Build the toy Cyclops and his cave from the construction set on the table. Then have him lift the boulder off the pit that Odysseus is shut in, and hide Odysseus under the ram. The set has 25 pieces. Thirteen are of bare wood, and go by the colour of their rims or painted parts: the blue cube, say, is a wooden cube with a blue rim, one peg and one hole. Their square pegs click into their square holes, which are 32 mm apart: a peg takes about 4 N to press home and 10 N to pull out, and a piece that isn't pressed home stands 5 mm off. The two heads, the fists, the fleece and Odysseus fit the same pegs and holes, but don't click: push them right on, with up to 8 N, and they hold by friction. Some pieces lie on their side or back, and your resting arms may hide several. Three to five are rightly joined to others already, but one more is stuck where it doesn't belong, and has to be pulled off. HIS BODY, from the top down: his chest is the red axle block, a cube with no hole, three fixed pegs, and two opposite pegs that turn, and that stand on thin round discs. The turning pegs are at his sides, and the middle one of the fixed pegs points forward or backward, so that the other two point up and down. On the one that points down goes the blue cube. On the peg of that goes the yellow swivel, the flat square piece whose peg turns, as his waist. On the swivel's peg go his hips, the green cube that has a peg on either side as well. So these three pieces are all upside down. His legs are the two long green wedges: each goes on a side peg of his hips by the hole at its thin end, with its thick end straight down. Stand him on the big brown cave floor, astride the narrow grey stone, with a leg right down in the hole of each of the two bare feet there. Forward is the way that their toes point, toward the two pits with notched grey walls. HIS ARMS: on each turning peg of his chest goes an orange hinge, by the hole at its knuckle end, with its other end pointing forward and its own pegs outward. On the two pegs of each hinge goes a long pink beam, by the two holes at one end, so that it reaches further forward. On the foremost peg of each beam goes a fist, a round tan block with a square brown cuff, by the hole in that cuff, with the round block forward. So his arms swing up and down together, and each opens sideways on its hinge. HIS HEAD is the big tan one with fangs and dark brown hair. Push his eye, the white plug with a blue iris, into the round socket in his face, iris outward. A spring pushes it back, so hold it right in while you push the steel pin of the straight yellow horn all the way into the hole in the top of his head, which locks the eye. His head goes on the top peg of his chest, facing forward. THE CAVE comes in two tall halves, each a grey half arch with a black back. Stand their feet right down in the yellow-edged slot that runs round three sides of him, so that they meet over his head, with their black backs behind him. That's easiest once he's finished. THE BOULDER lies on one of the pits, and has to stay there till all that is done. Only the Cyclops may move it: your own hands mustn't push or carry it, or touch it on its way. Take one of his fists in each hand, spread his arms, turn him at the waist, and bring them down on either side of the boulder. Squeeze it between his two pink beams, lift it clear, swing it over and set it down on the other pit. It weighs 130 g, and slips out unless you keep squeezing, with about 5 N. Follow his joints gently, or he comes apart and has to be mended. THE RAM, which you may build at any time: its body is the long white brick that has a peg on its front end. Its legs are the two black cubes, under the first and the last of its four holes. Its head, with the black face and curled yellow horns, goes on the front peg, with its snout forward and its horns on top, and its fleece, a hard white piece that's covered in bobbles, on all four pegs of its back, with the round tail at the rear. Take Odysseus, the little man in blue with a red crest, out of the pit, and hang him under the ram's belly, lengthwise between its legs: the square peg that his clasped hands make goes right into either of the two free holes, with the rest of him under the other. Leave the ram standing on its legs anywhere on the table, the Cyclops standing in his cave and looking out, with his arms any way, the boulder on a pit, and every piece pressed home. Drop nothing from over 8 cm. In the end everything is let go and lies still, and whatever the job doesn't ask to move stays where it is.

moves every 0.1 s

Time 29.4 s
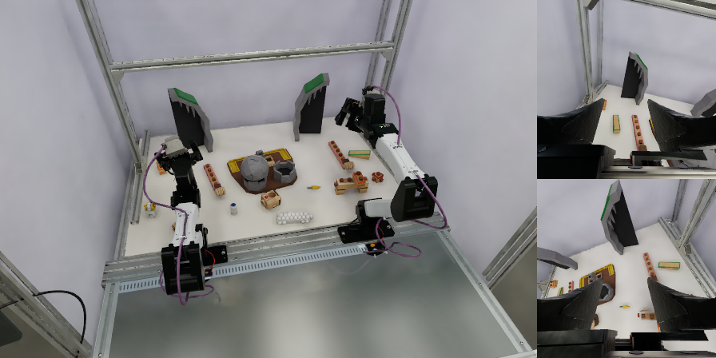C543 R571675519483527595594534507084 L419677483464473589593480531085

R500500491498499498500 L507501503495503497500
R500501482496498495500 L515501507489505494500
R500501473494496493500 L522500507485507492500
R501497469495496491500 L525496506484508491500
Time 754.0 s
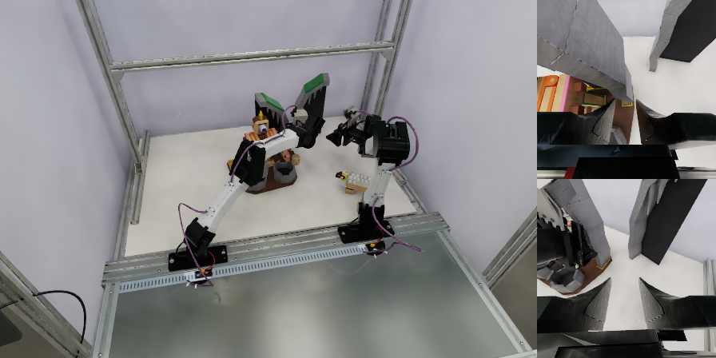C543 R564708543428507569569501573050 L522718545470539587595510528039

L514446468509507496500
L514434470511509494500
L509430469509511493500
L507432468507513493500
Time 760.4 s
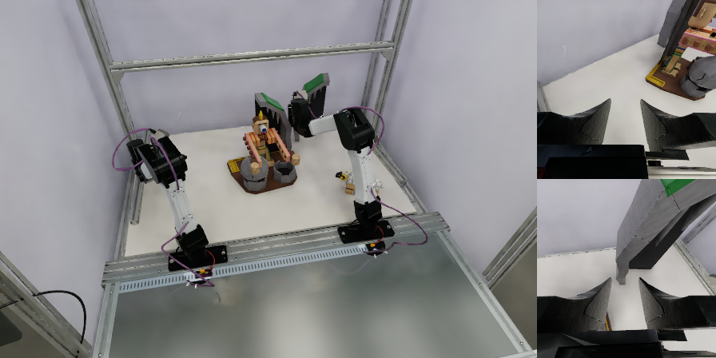C543 R532710576504524597600493498050 L410712517554510584584497446056

R497502499 L502494499503503502500
R497502499 L502495498502502502500
R497502499 L503496498502502501500
R498501500 L502496498502502501500
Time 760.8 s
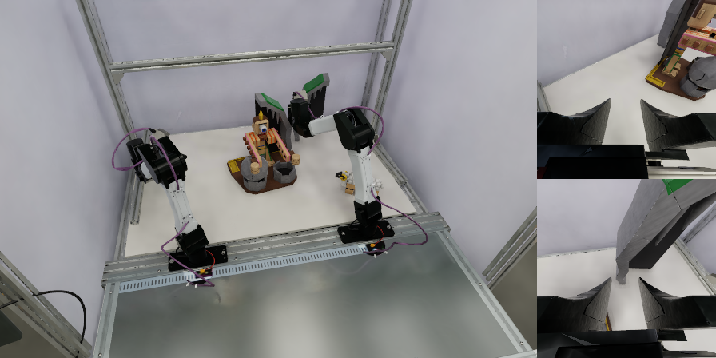C543 R532711576504524597600492497050 L410712517554510584584497446056

R498501500 L502496498502502501500
R498500500 L502496498502502501500
R498500500 L502496498502502501500
R498500500 L502496498502502501500
R498500500 L502496498502502501500
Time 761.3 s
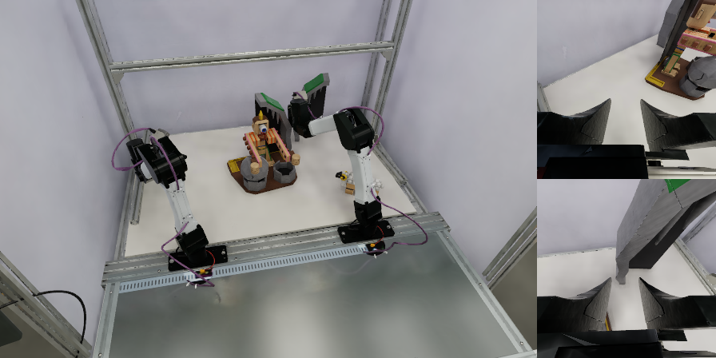C543 R532711576504524597600492497050 L410712517554509583584497446056

R498500500 L502497499
R498500500 L502498499
R498500500 L501498500
R498500500
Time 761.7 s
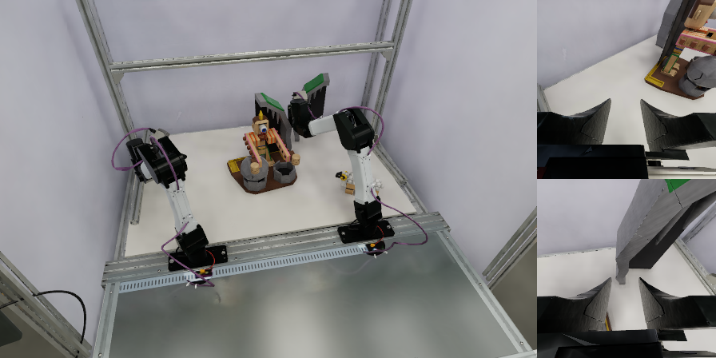C543 R532711576504524597600492497050 L410711517555509583583498445056

R498499500
R497500505
R497500511
R497501516
R499502517499498499500
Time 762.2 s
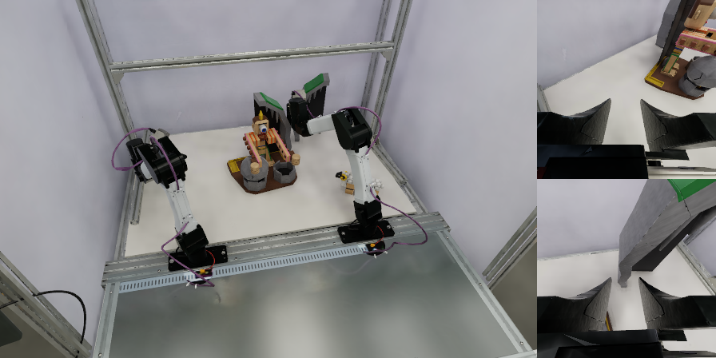C543 R531711579505523597600493497050 L410711517555509583583498445056

R502504517
R503505515
R503506513
R503505508
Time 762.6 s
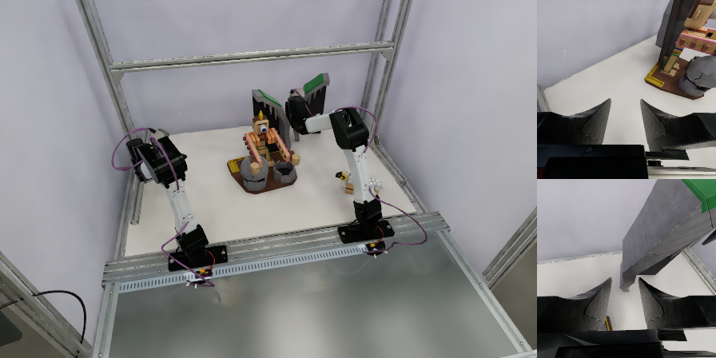C543 R529711583504523597600493498050 L410711517555509583583499445056

R504505508
R505503509
R506503511
R506504511
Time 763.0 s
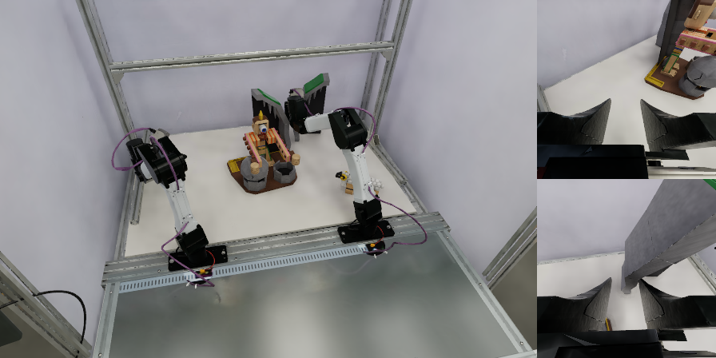C543 R528712585502524597600494499050 L410711517555509583583499445056

R507503508
R508502506
R509501504
R509501504
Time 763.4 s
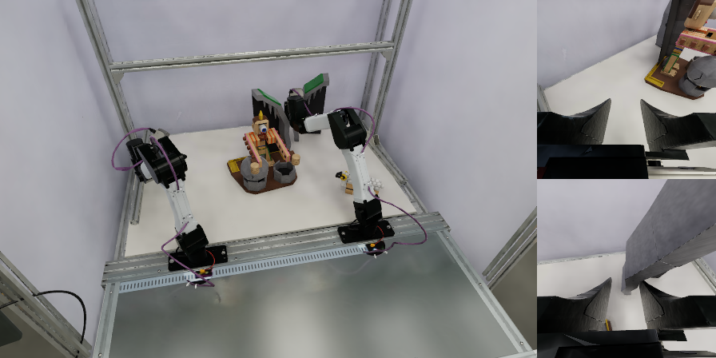C543 R528713586502524597600494500050 L410711517555509583583499445056

R509500504
R509500504
R509500504
R509500504
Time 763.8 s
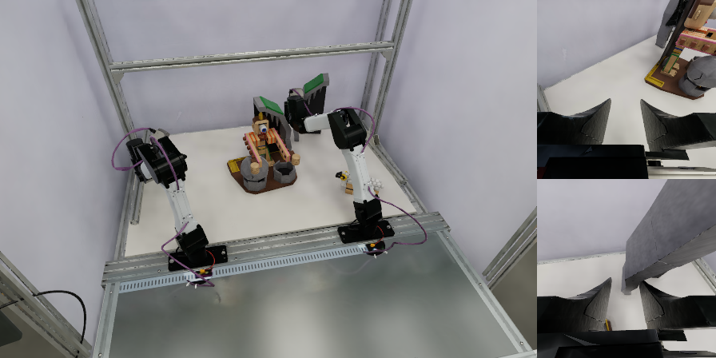C543 R528713586502524597600494500050 L410711517555509583583499445056

R509500504
R508500503
R507500502
R503500501
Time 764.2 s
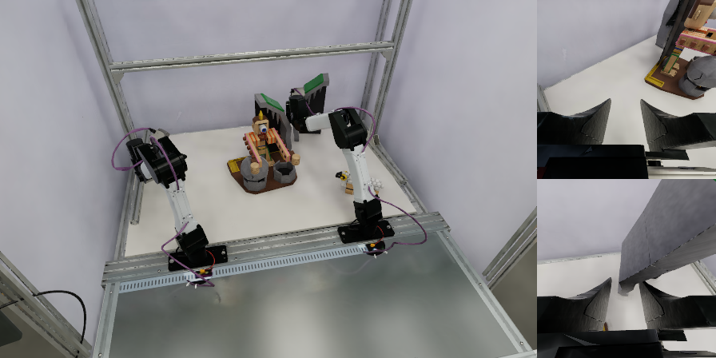C543 R530713587502524597600493500050 L410711517555509583583499445056

hold
hold
hold
hold
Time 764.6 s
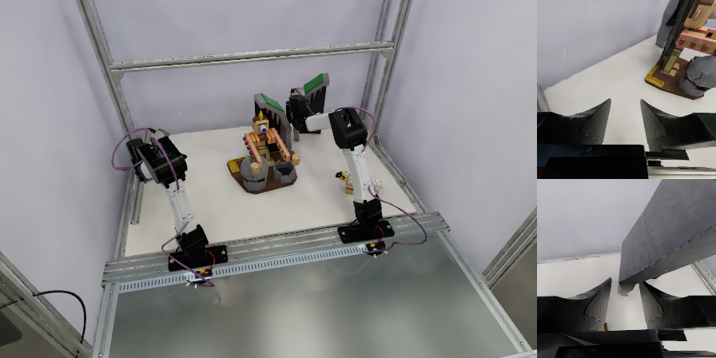C543 R530713587502524597600492500050 L410711517555509583583499445056

R502501502500502499500
R504503504499503499500
R505503504499504499500
R506503502499504499500
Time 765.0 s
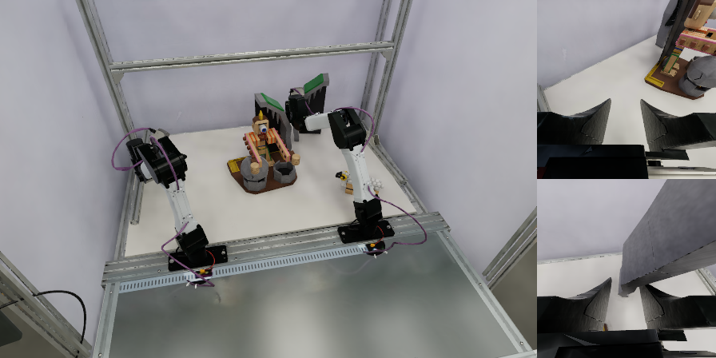C543 R529714588502525597600492500050 L410711517555509583583499445056

R507502500499504499500
R506500500500503499500
R506499500
R505499500
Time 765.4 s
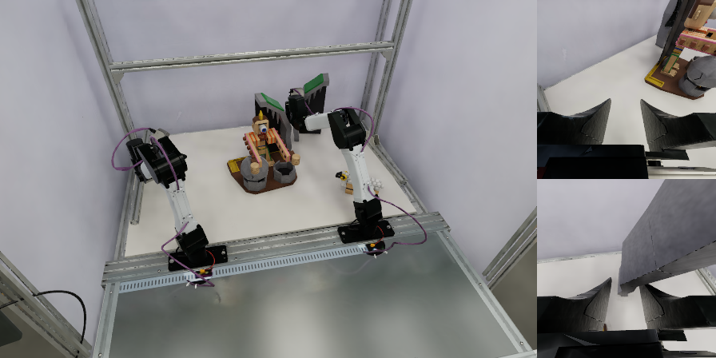C543 R530714588503526597600491499050 L410711517555509583583499445056

R505499500
R505499500
R505499500
R505499500
R505499500
R504500500
R502500500
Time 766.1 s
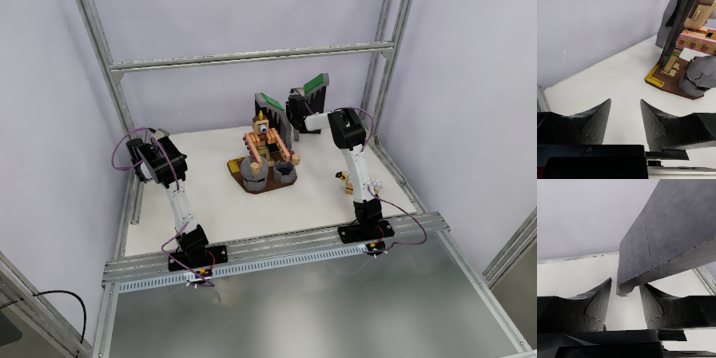C543 R531714588505525597600491497050 L410711517555509583583499445056

hold
hold
hold
R500500500500500500460
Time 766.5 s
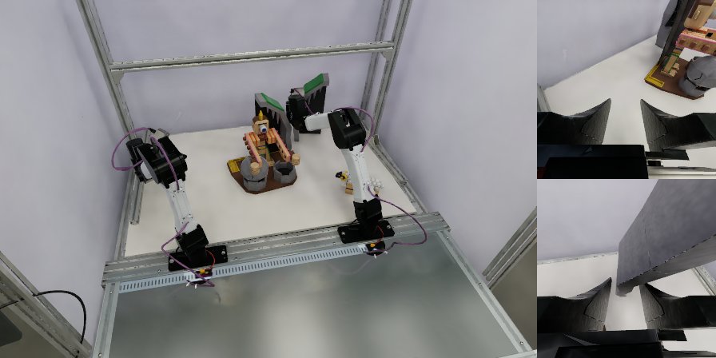C543 R531714588505525597599490497050 L410711517555509583583499445056

R500499500500500500460
R500500500500500500461
R501501499500500500477
R500500500500500500477
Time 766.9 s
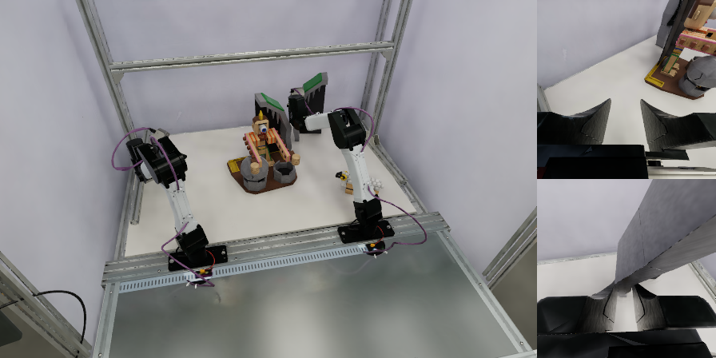C543 R531714588505525597600491497023 L410711517555509583583499445056

R500500500500500500477
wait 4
R500493500
R500485500
R502474500
R503463500
R511457490502496502490
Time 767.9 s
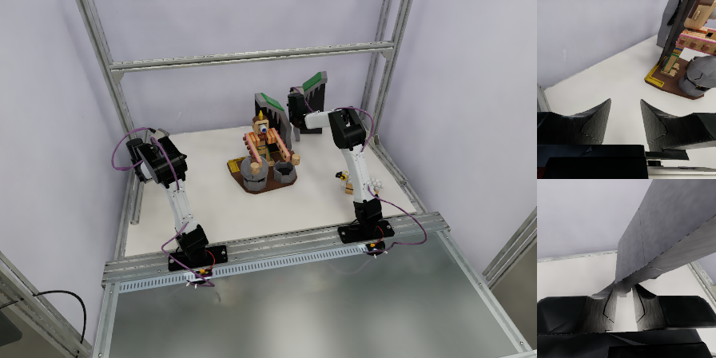C543 R531713588506528596599489497023 L410711517555509583583499445056

R518451479504493503490
R518452477505492504490
R521441467507491504490
R520435461508489505490
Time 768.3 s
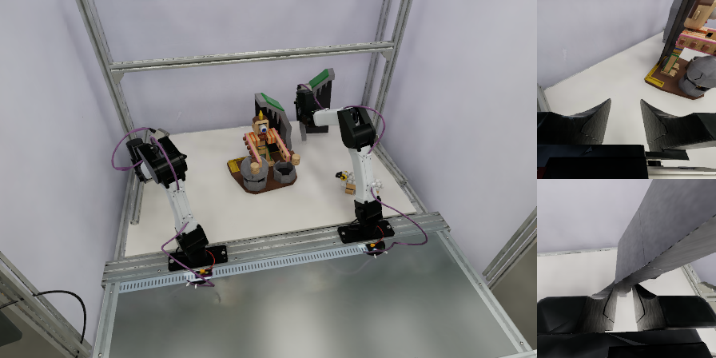C543 R539707581502531595599489502023 L410711517555509583583499445056

R515436447507488504490
R511431441507489504490
R503443458507492503490
R497448455505493502490
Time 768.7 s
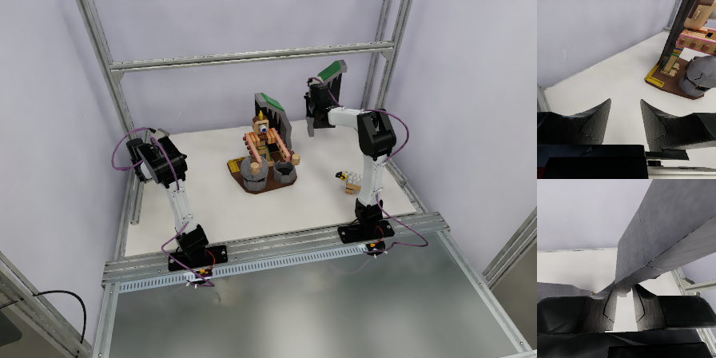C543 R545690567495526596599491507023 L410711517555509583583499445056

R494457451503494501490
R489462438500494500490
R487455431500495501490
R488453437502497502490
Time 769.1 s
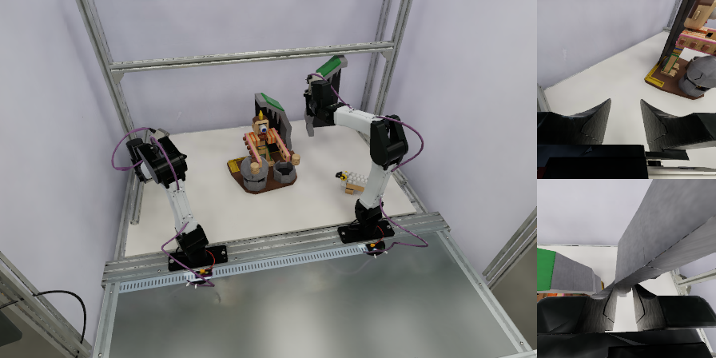C543 R542682554490527596599490513023 L410711517555509583583499445056

R491460445502498502490
R494465453
R498466468505501502490
R495460467506500504490
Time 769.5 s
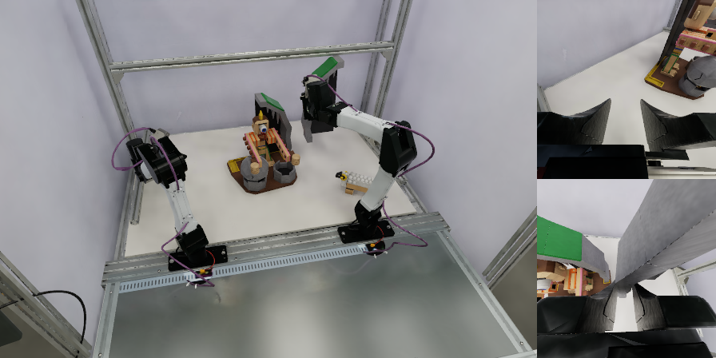C543 R538677539487532594598488518023 L410711517555509583583499445056

R493455466507499506490
R488454460506498506490
R490461467505498506490
R489466467504497506490
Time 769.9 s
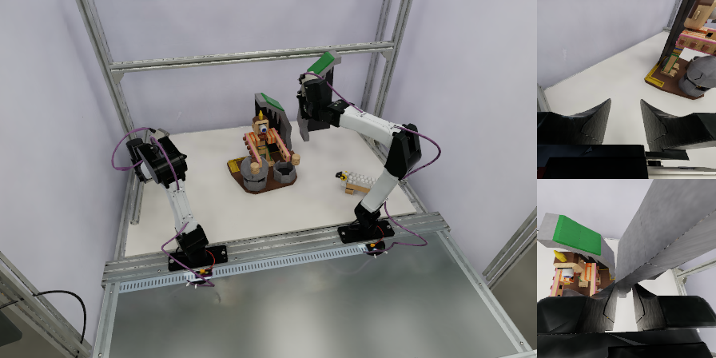C543 R533669529482529594597487522023 L410711517555509583583499445056

R488471467503496506490
R483473461503494505490
R486473468503494506490
R484473469503493507490
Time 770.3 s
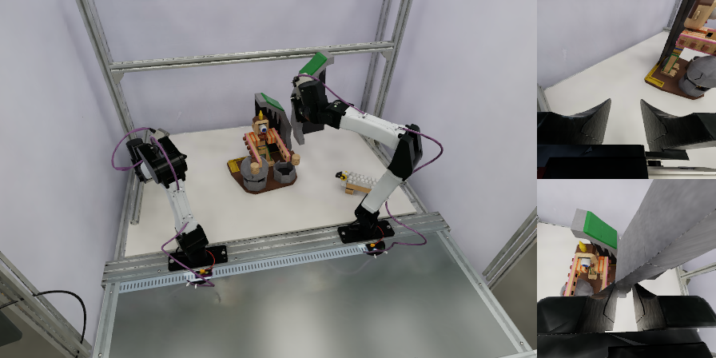C543 R526666519474530592594486531023 L410711517555509583583499445056

R483474470503492507490
R476476465503490507490
R480477470503491507490
R479478472503491508490
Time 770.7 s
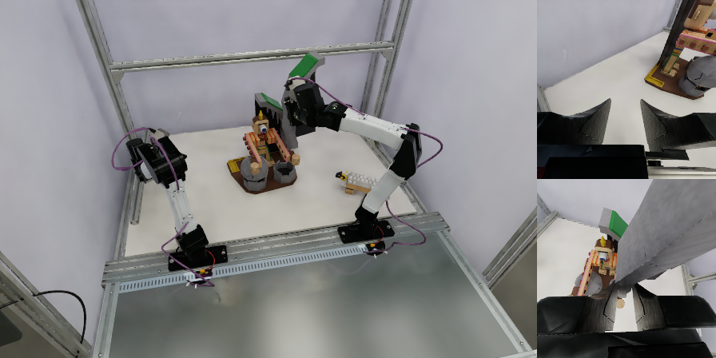C543 R518665510464530589590486541023 L410711517555509583583499445056

R477478474502491508490
R470478470502488508490
R474479475502490508490
R471484477501489507490
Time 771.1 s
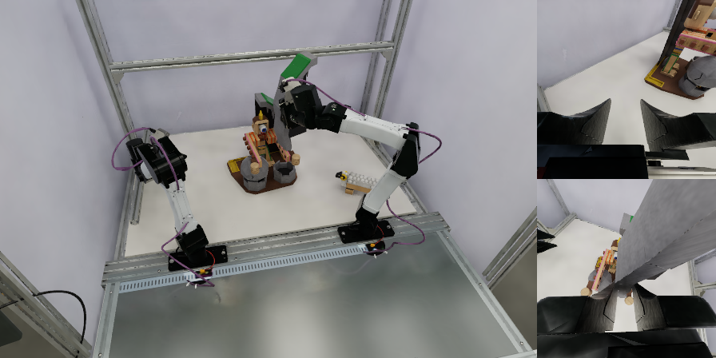C543 R511662503455528585586487549023 L410711517555509583583499445056

R466488478501489506490
R457488474501486506490
R463486477501488507490
R463483478501488508490
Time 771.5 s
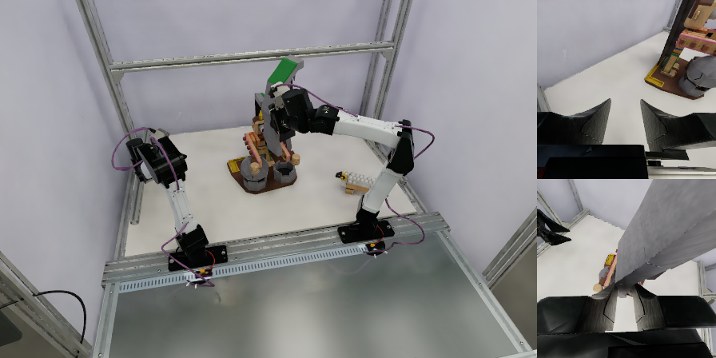C543 R502664497447530580580487558023 L410711517555509583583499445056

R463480479501488508490
R456477475501487509490
R462479477501488508490
R461481478501489507490
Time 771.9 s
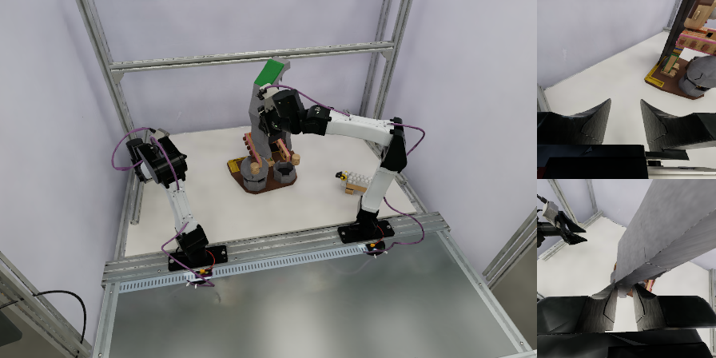C543 R492663492441530575575488565023 L410711517555509583583499445056

R461482479501489507490
R455479477502488507490
R464482479502489507490
R462483482502490507490
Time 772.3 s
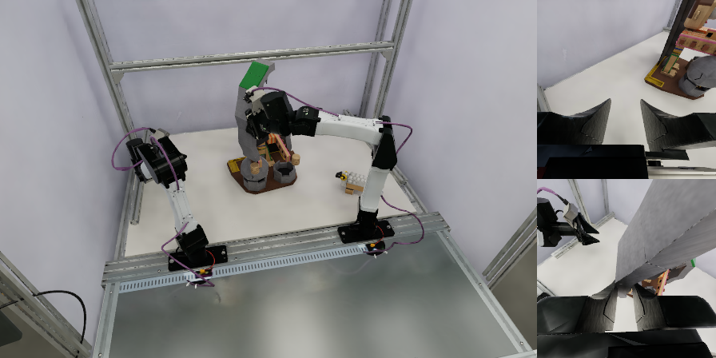C543 R481663487434530569569488571023 L410711517555509583583499445056

R460483485501490507490
R451480485501489508490
R460481485501490508490
R462488491501490507490
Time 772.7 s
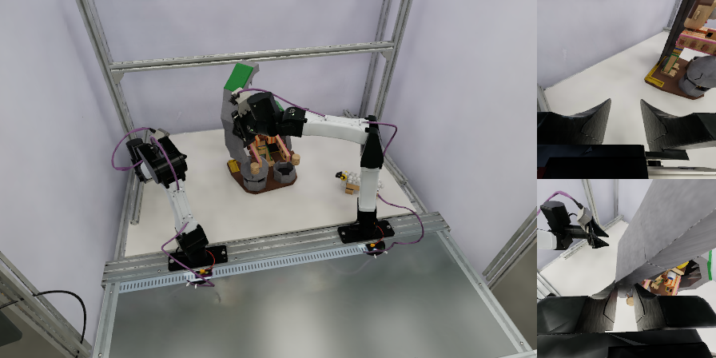C543 R470664485430531564564488576023 L410711517555509583583499445056

R463491499501491507490
R457490505502491509490
R458496513502492509490
R465501523502495508490
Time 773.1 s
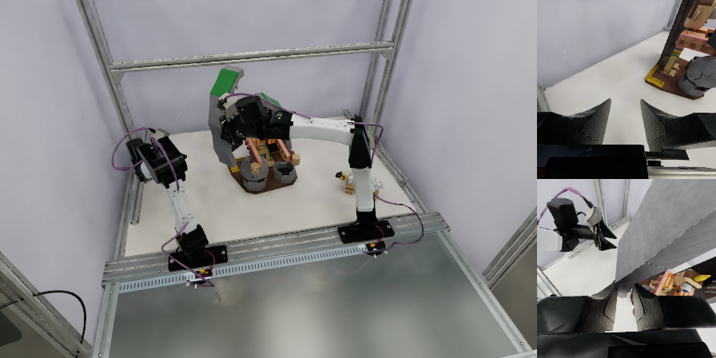C543 R459670486426532559559488580023 L410711517555509583583499445056

R471501529502496508490
R479489521502497510490
R482487520503498511490
R483488522503499511490
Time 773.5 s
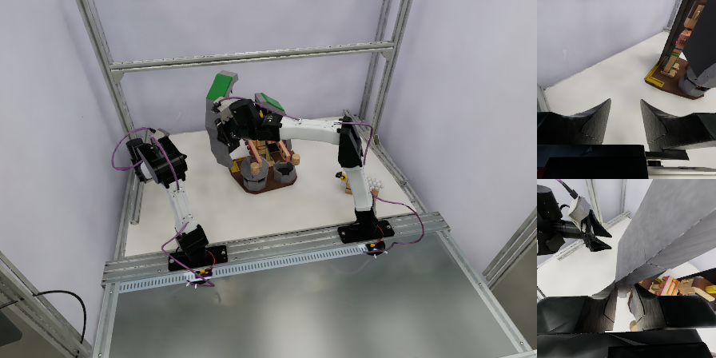C543 R454678495427533560560488579023 L410711517555509583583499445056

R482493528503500511490
R485493524503500509490
R488498525503502509490
R489497525503503509490
